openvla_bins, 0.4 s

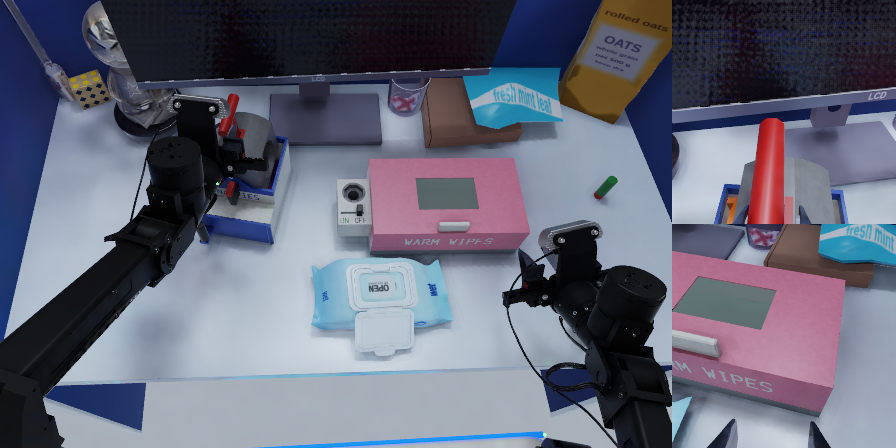R 296 43 769, -21 -54 81, 97 -19 13, 35. L -166 -142 779, 16 -69 70, 99 12 -10, 22. Camera 851, 2 -46 -89

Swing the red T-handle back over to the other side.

128 128 128 128 128 128 102 156 135 130 136 88 170 64
